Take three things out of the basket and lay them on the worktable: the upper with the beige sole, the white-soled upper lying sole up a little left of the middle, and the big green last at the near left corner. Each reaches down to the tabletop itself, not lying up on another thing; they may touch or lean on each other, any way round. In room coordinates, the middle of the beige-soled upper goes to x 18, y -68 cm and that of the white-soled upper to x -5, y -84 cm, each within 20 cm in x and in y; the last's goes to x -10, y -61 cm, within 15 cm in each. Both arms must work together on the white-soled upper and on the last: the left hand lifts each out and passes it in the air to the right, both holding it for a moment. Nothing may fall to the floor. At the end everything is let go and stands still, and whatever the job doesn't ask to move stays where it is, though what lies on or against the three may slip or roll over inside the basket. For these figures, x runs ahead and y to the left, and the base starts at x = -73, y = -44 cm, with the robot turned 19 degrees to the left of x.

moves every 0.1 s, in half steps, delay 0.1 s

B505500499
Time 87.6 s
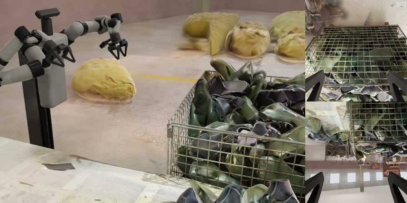C520 R400604664573562472536499593089e305623660 L454618756528595488535501593089e411583840

B510501500
B515501500
B518501500
B519502501
B520502501
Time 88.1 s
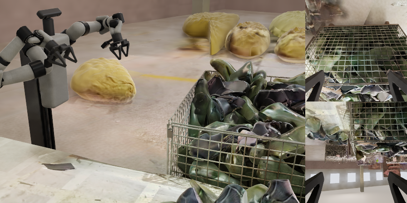C520 R403604663573562472536499593089e308623659 L457618754528595488535501593089e414583839

B520502501
B520502501
B520502501
B519502500
B519502500
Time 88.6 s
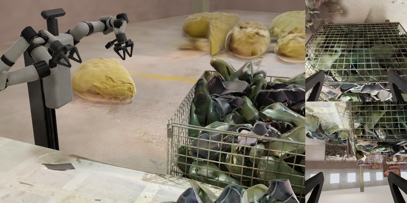C520 R409604661573562472536499593089e314623657 L464618752528595488535501593089e420583837

B519502501
B520502501
B520502501
B520502501
B520502501
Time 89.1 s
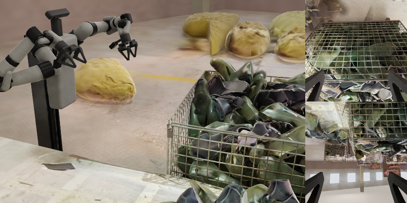C520 R416604659573562472536499593089e321623655 L470618751528595488535501594089e426583835

B519502501
B519502501
B519502501
B520502501
B520502501
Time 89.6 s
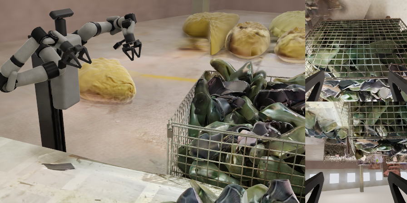C520 R421604658573562473535499594089e326623653 L476618749528595488535501594089e432583834

B520502501
B520502501
B519502501
B519502501
B519502501
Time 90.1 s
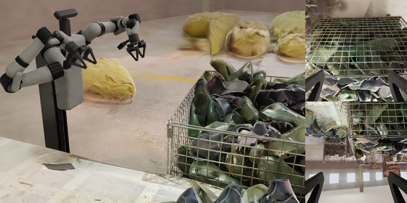C520 R428604656573562473535499594089e333623651 L482618747528595488535501594089e438583832

B520502501
B520502501
B520502501
B520502501
B520502500
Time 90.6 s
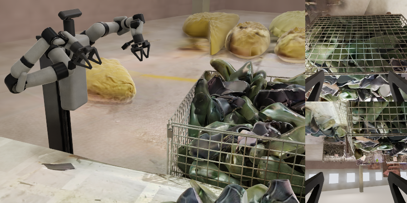C520 R434604654573562473535499594089e339623650 L488618746528595488535501594089e443583830

B519502501
B519502501
B519502501
B519502501
B520502501
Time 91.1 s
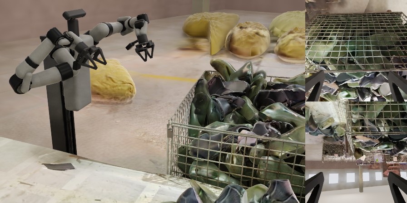C520 R440604652574562473535499594089e345623648 L494618744528595488535501594089e449583829

B520502501
B520502501
B520502501
B520502501
B519502501
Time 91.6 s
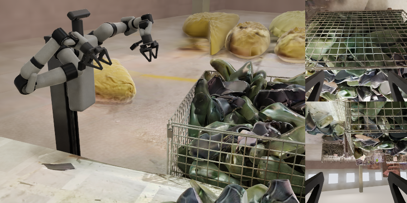C520 R447604651574562473535499594089e352623646 L500618742528595489534501594089e455583827

B519502501
B519502500
B520502501
B520502501
B520502501
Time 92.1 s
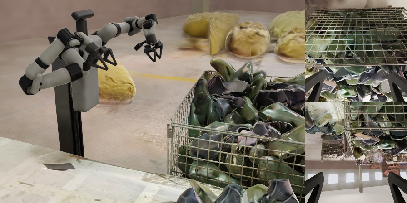C520 R453604649574562473535499594089e358623644 L506618741528595489534501594089e461583825

B520502501
B520502501
B519502501
B519502501
B519502501
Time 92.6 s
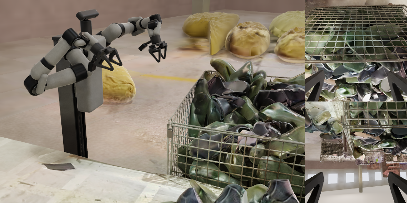C520 R460604647574562473534499594089e365623642 L513618739528595489534501594089e468583823

B520502501
B520502501
B520502501
B520502501
B519502501
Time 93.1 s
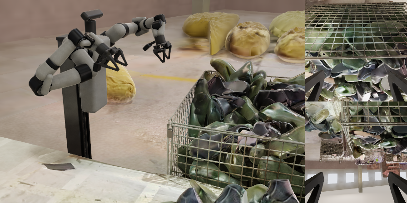C520 R465604645574562474534499594089e371623640 L519618738528595489534501594089e473583822

B519502501
B519502501
B520502501
B520502501
B520502501
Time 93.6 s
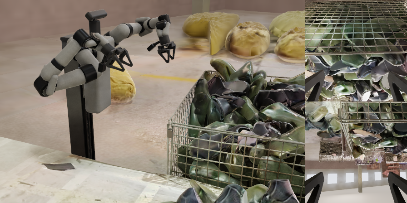C520 R472604644574562474534499594089e377623638 L525618736528595489534501594089e479583820

B520502501
B519502501
B519502501
B519502501
B520502501
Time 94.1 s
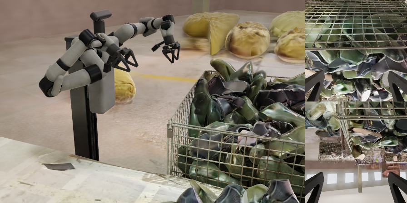C520 R478604642574562474534499594089e383623636 L531618735528595489533501594089e485583818

B520502500
B520502501
B520502501
B520502501
B519502501
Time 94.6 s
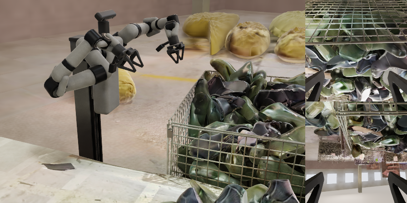C520 R484604640574562474534499594089e390623634 L537618733528595489533501594089e491583817

B519502501
B519502501
B519502500
B520502501
B520502501
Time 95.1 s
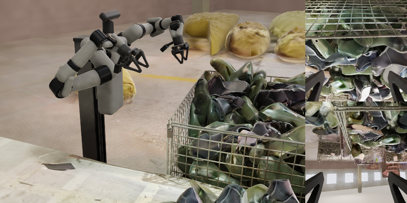C520 R491604639574562474533499594089e396623632 L544618731528595489533501594089e498583815

B520502501
B520502501
B520502501
B519502501
B519502501
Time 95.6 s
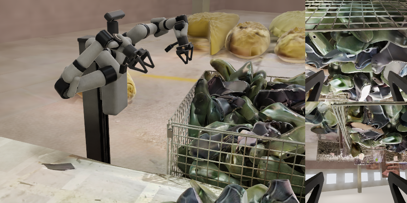C520 R497604637574562474533499594089e402623631 L549618730528595489533501594089e503583814

B519502501
B520502501
B520502501
B520502501
B520502501
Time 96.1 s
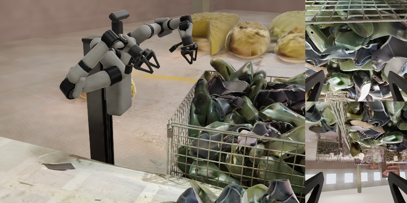C520 R503604636574562474533499594089e409623629 L556618728528595489533501594089e509583812

B519502501
B519502501
B519502501
B520502501
B520502501
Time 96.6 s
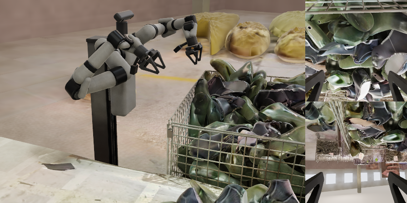C520 R510604634574562475533499594089e415623627 L562618727528595489533501595089e515583810

B520502501
B520502501
B520502501
B519502501
B519503500
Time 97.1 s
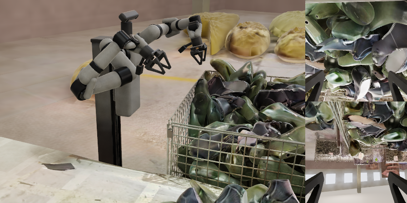C520 R516604632574562475533499595089e421623625 L568618725528595489532501595089e521583809

B519502501
B520502501
B520502501
B520502501
B520502501
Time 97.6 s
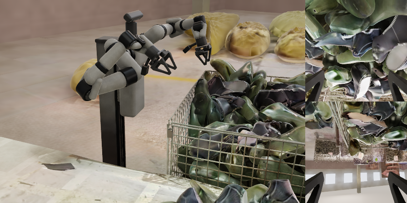C520 R523604631574562475532499595089e428623624 L575618724528595489532501595089e528583807

B519502501
B519502501
B519502501
B520502501
B520502501
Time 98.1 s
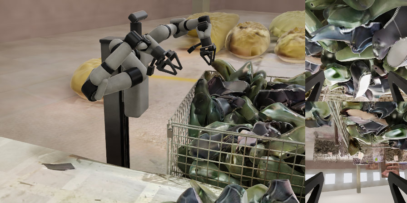C520 R529604629574562475532499595089e434623622 L580618723528595489532501595089e533583806

B520502501
B520502501
B520502501
B514502500
B509502500
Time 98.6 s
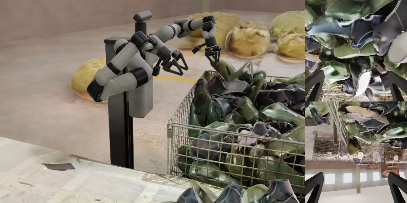C520 R535604628574562475532499595089e440623620 L586618721528595489532501595089e539583804

hold
hold
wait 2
R504502499502502499500 L503500501497496503500
R508504497504506501500 L505500503494492506500
R515514495509514501500 L511502509487484513500
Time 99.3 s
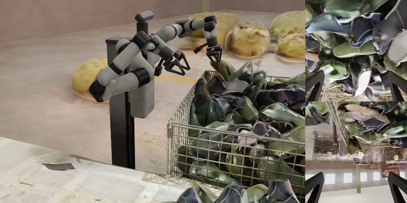C520 R537604627574562475533498594089e442623620 L588618721527596489531502595089e540583804

R523522492513518502500 L520500515481476519500e473456507
R528532489516524503500 L526502521477468527500e468450506
R531532485518528502500 L529498524475464527500
R532534487518528502500 L530492521473464526500
R532534487518528502500 L526500521472464529500
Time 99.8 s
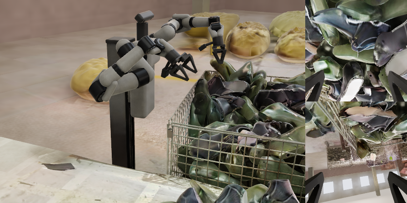C520 R544609625569566471550485585089e442623619 L593618724513596475506525597089e535575805

R532532487518526502500 L526506521472464530500
R532534489518526504500 L528506522472464530500
R532534489518528504500 L528504522472464530500
R533534491518528504500 L528504522472464530500
R532534489518526504500 L528504520473464528500
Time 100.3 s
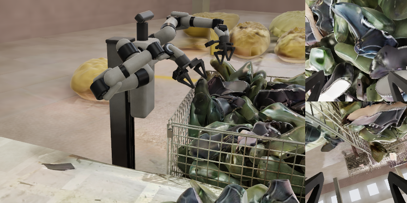C520 R553617621560573467571470563089e445619616 L599618729498587450465546582089e531572806

R532534489518526502500 L530504520473464528500
R530534490518526502500 L529504518472464530500
R533534491518526504500 L529504518472462530500
R533534491518526504500 L528506514472464530500
R533530491518526502500 L530506513472464529500
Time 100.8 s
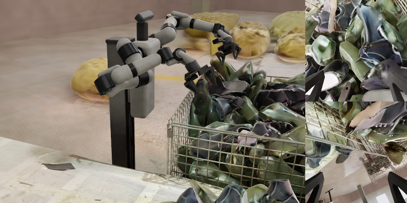C520 R560624619552579467583463541089e450613612 L605619731496573431434550556089e530571806

R533528487519528500500 L532508513472464529500
R536528488519526500500 L529508511472464530500
R536530488520526502500 L533508510476462529500
R536528488520528502500 L535510509479462530500
R535530490520528502500 L542512505485460530500
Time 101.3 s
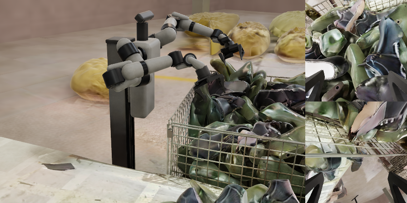C520 R569631615543585469590458512089e460605607 L613619733505554416410539520089e530573806

R535530492520526502500 L549516502491456530500
R535532490520526502500 L547516490493458530500
R534530489520526502500 L546512480493460530500
R534530489520526502500 L545512472492460528500
R535532490520528502500e555458501 L548508467492458526500
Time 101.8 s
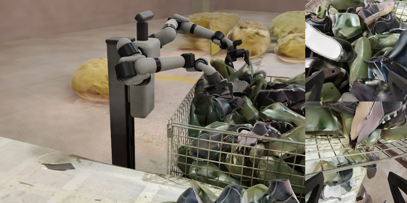C520 R577638612536590475590459483089e472597606 L625626734523553418403512480089e533577806

R535532490520528502500e556456504 L545510466492460528500
R535524490520526502500 L547510463492460528500
R542514486516526499500 L552508468492458528500
R538526487519528500500 L551510468492458528500
R530540494520528504500e553480512 L550510466492460528500
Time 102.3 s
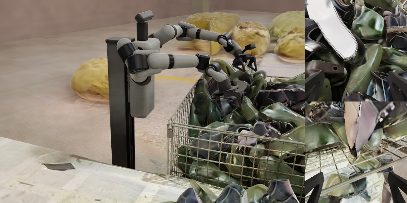C520 R586645609530594484582466454089e485590607 L637631728539558428418487444089e542588802

R531534492520528502500e551478514 L550510466492460528500
R532528489515524499500 L550508466492460528500
R537528490514522497500 L549510465492460528500
R526558496509512501500 L540514463492464526500
R521574495503504503500e540502514 L532520462493468523500
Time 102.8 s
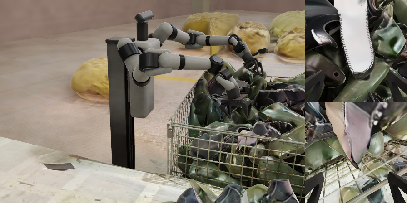C520 R594653606528596492570474433089e496589610 L650636722549566442450467420089e555598790

R516566499e536492513 L517534463496482512500
R516544497 L508548460e514506472
R521512499 L501544472e507494483
R511514501 L502528487
R501514504e513484506 L507498496
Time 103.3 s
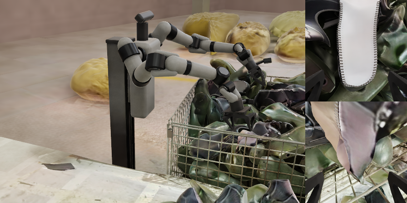C520 R597665605527596492569475432089e503590612 L652646715548569446463461416089e560601782

R503506501e510480505 L508490497
R504494499 L503494497
R506492506 L503494497
R504496505 L504496499
R504498505 L504494499
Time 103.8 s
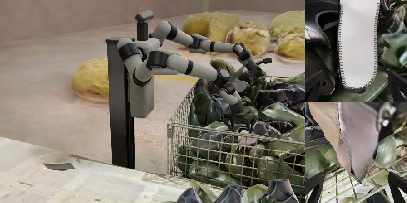C520 R597667605526596493569476431089e504589613 L653646715549569447463461416089e560601781

R501498504 L504496499
L502496499
hold
hold
hold
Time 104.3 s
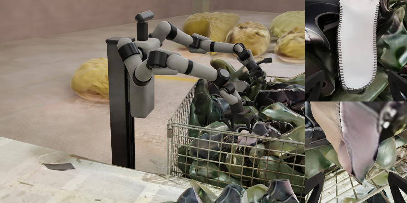C520 R597667605526596493569476432089e504589613 L653646714549568446462461416089e560601781

R504502499 L503500497
R508506499500498500500 L506502494503500501500
R508510499500496500500 L508504491
R505508496e513476508 L504504492e504480488
R503512495500498500500e516474509 L502506493e504476488
R507506496 L504502494503500501500
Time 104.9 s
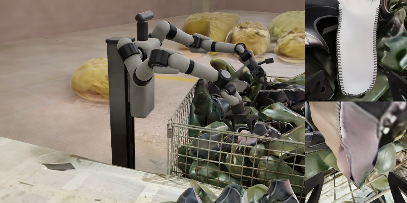C520 R599668606527596494570476433089e506587614 L655647713550569447462462415089e561600779

R510504505501496497500 L506502494
R504506501 L503504491
R503508495500500500500e511488509 L499510492
R504512492500498500500e516486509 L501512496503502503500e505484484
R504512494 L502512493e506480481
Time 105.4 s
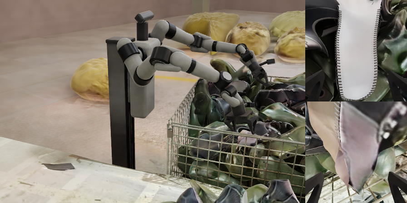C520 R600671606528596495572475435089e508585615 L656648712549570448463463415089e562598776

R506504498 L502504493
R504506494 L501502489
R504510492 L501508491
R503514495 L501514491
R501512496e511494507 L501512496e503488489
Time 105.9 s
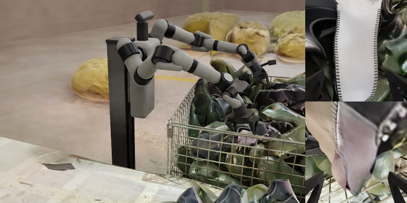C520 R602671606529596495573475436089e510585616 L657648711549570448463463415089e563596773

R501512496e511494509 L501512496e503486489
R502510493 L501508496
R504508494 L503506489
R502506493 L501508491
R500510494 L501512496
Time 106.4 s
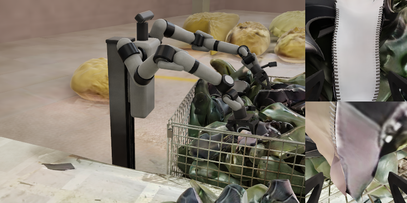C520 R602673606529596495573475436089e512585617 L658650709549570448463463415089e563595771

R503514495 L501512496
R503516495 L503514495e504492486
R501512496 L503510495e502488487
R501510496 L501508496
R504510494 L501504489
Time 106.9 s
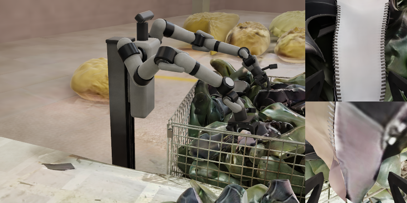C520 R603676606529596495573475436089e513586618 L659653709549571449463464415089e564594769

R503514495 L501510489
R501512496 L500510494
R501512496e511498507 L501512496
R502512493e511500507 L501512497
R501514491 L503512495
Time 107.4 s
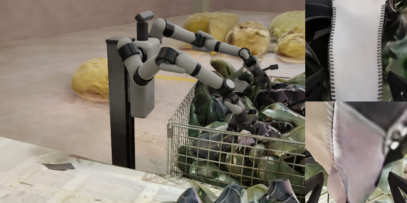C520 R603678606529596496573475436089e514587618 L659653707549570448462463415089e565595767

R504506492 L501510496e502494487
R502510493 L499510496e501492489
R501516496 L497506499
R501516496 L499498496
R501510496
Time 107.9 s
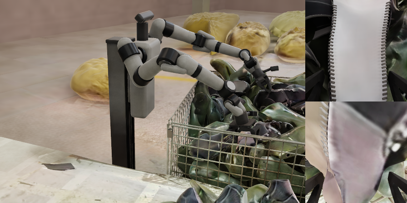C520 R604680606529596496573475436089e516588619 L660655707549571449462464415089e565594765

R500504494500502500460 L497502499499500503460
R500502494500502500460 L498500501499500503460
R498502494500502500460 L498502501501500502460
R498502494500502500460 L499502503502500499460
R498502494500502500460 L500502500500500500460
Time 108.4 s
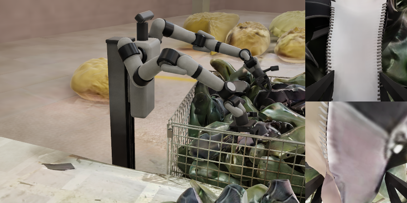C520 R605681606529596495573475436080e516589619 L660655706548570448463463415058e565594765

R499502496 L500500500500500500460
R499502496
R498502494
R499502496
R500500500
R500500500
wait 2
R501490502 L499492504
R502482506 L501484508
R500460513 L501462515
R504434520 L502440525
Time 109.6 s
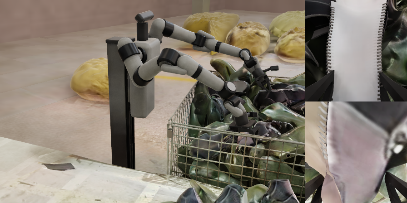C520 R604680606528596495572475435080e516587619 L659655707548571448463463415058e564593766

R506402523 L495410529498506494490
R506382525497496497490 L484390527499512492490
R496364520493494498490 L465378520499522490490
R486358515490492501490 L454372515498526488490
R480354509487492500490e449432500 L444380508497528486490
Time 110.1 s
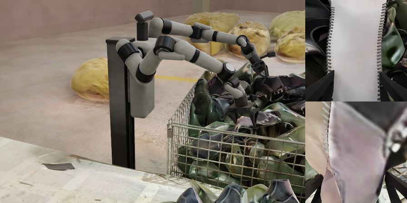C520 R602658609527596492573474437080e511574620 L653635713544570443452464420058e560583775

R479352505485494501490e446440501 L442388505497528486490
R477358506487494500490 L448420496496522493490
R474360504487492500490 L458450493493518498490
R466374488487494500490 L461476485492516503490
R458388470487498498490 L461484484491516505490
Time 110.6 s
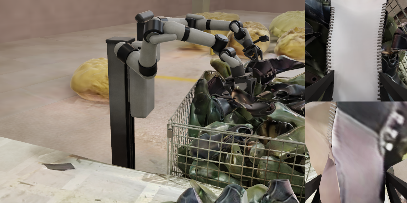C520 R595623609525595482577469444079e497558621 L640615711533564431435462434058e552573784

R446416446492504494490 L461484479491514505490
R439430436497508491490 L461484477491514503490
R430446418499510490490 L460488473489514506490
R429452414498508488490e412528462 L459488471489514506490
R431456411498508488490e412536462 L459490471489514506490
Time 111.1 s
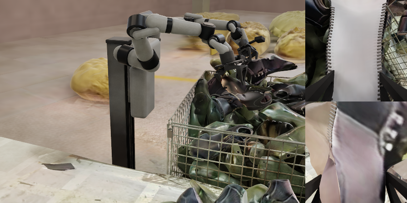C520 R580610591527593475571463440079e482554619 L631614707523561424430456444058e550572786

R431456413498506488490 L457494472487516506490
R435456418496506487490 L459494471487516506490
R441452429495506485490 L460494473489514506490
R445458442494506483490 L459496471489514506490
R442462441490508482490 L458494470487514506490
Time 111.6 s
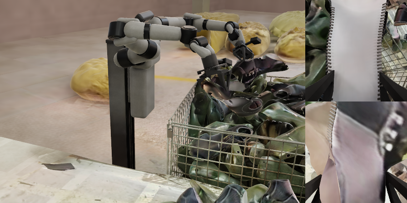C520 R560608568530592474563460433079e464558616 L621614700509555417427448457058e549572788

R437486456496514482490 L459492472487514506490
R436508471504518480490 L458494474489514506490
R435528488511524475490 L457494472489514506490
R437538500513526475490 L459492472487514506490
R441556518513526475490 L459492472487516506490
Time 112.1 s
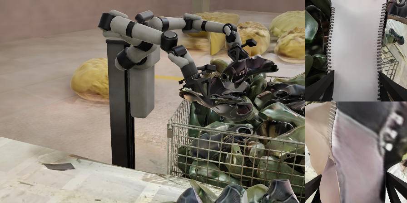C520 R542615559539588472542456421079e454551624 L611613693496549413425441470058e549573788

R444570533515524474490 L457494472487514506490
R447580543516524473490 L457496472489514506490
R444582540515526474490 L456494470487516506490
R444582540515526474490 L458494470487516506490
R447582543515524474490 L456496470489516506490
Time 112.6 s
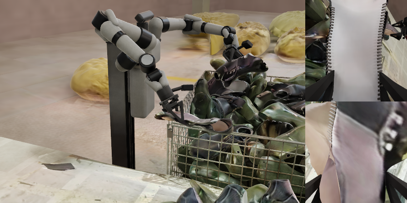C520 R524639566549583473510464407079e448551630 L601612687483540410426435485058e549575788

R446584539515524474490 L454496469489516506490
R446590539516526473490 L454494469487516506490
R445592537519526475490 L454496469488516508490
R444594533517526475490e527536461 L454496469490516508490
R447596537517526475490e534550451 L453494467489516506490
